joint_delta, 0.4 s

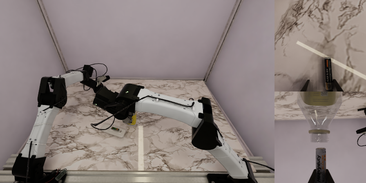R joints 73 137 139 -73 61 -113, 294 38 216, 88 -12 -45, 12 99 -2, 13. L joints -7 152 129 -42 33 47, 582 243 14, 31 -59 -75, -88 -47 1, 31. Camera -160 8 636, 76 -1 -65, 0 -100 2

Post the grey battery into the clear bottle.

R499500500504500499487 L492490483510500487499
